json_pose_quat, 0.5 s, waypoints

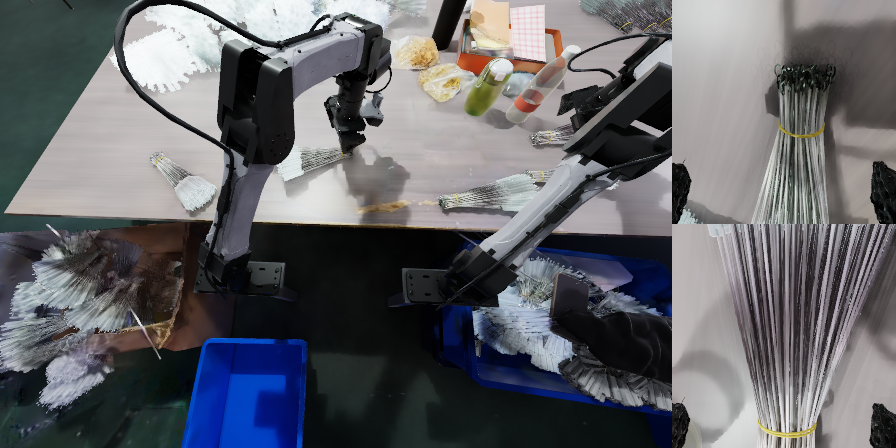R 445 -613 58, 30 -21 -93, -95 -18 -26, 89. L 384 20 70, 5 17 -98, -92 -38 -12, 90. Camera -73 -1 560, 37 4 -93, 5 -100 -2
{"right": {"position": [0.445, -0.613, 0.058], "rotation": [0.017, -0.745, 0.641, -0.185], "gripper": 0.089}, "left": {"position": [0.384, 0.020, 0.070], "rotation": [0.086, -0.831, 0.550, 0.025], "gripper": 0.090}}

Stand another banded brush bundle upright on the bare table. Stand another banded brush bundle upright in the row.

{"right": {"position": [0.449, -0.618, 0.032], "rotation": [0.008, -0.730, 0.661, -0.171], "gripper": 0.090}, "left": {"position": [0.375, 0.019, 0.026], "rotation": [0.041, -0.822, 0.565, 0.061], "gripper": 0.089}}
